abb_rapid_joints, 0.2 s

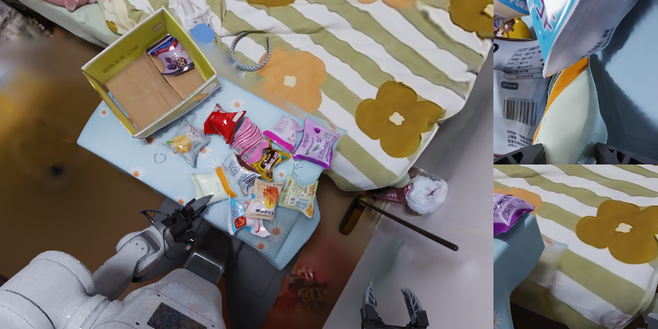R joints -131 -76 151 -123 10 28 72, 250 -403 245, 75 32 -58, 39 -92 -1, 79. L joints 147 -85 -83 -109 91 -12 9, 206 95 43, 82 -33 -47, -51 -1 -86, 23. Camera 314 22 1039, 4 2 -100, 49 -87 0
T_ROB_R: MoveAbsJ [-131.0,-75.8,151.0,-122.7,10.2,28.0,72.2], vmax, fine, tool0;
T_ROB_R: g_MoveTo 78.8;
T_ROB_L: MoveAbsJ [146.6,-85.4,-82.9,-108.6,90.5,-11.9,9.0], vmax, fine, tool0;
T_ROB_L: g_MoveTo 22.8;

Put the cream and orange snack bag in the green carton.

T_ROB_L: MoveAbsJ [147.9,-85.0,-83.4,-109.6,90.1,-12.3,9.3], vmax, fine, tool0;
T_ROB_L: g_MoveTo 19.4;
